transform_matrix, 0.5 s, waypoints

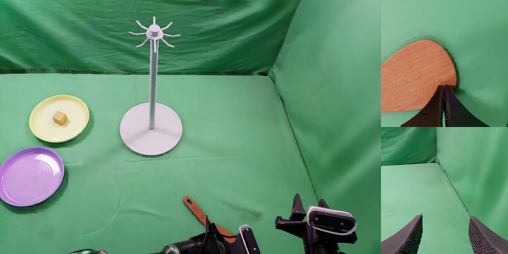R 197 -349 239, 91 -24 -35, -23 -97 6, 50. L 118 -186 22, 7 -31 -95, -97 -23 0, 0. Camera 3 9 878, 52 -12 -84, -5 -99 11
right matrix: 0.355 -0.229 0.906 0.197 -0.024 -0.971 -0.236 -0.349 0.934 0.062 -0.351 0.239; gripper: 0.050
left matrix: 0.215 -0.974 0.070 0.118 -0.924 -0.226 -0.308 -0.186 0.316 0.001 -0.949 0.022; gripper: 0.000

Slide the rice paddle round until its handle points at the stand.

right matrix: 0.355 -0.230 0.906 0.197 -0.024 -0.971 -0.237 -0.349 0.935 0.062 -0.350 0.239
left matrix: 0.216 -0.974 0.069 0.118 -0.925 -0.226 -0.304 -0.190 0.311 0.002 -0.950 0.017
